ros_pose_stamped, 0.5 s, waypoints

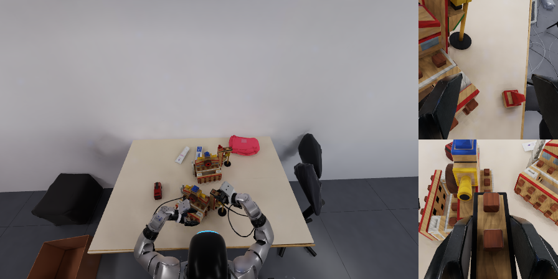R 333 -46 194, 42 76 -49, 88 -48 0, 31. L 234 57 138, 10 -87 -48, -92 -26 29, 63. Camera -61 -8 1004, 70 1 -72, 2 -100 1
right_pose: {position: {x: 0.3327, y: -0.0457, z: 0.1937}, orientation: {x: -0.744, y: -0.438, z: -0.435, w: 0.258}}
right_gripper: {position: 0.0312}
left_pose: {position: {x: 0.2342, y: 0.0575, z: 0.1377}, orientation: {x: 0.728, y: -0.457, z: 0.319, w: 0.399}}
left_gripper: {position: 0.0631}

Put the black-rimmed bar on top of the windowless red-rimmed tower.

right_pose: {position: {x: 0.3355, y: -0.0461, z: 0.1901}, orientation: {x: -0.744, y: -0.437, z: -0.436, w: 0.257}}
right_gripper: {position: 0.0000}
left_pose: {position: {x: 0.2342, y: 0.0576, z: 0.1375}, orientation: {x: 0.728, y: -0.457, z: 0.318, w: 0.399}}
left_gripper: {position: 0.0641}
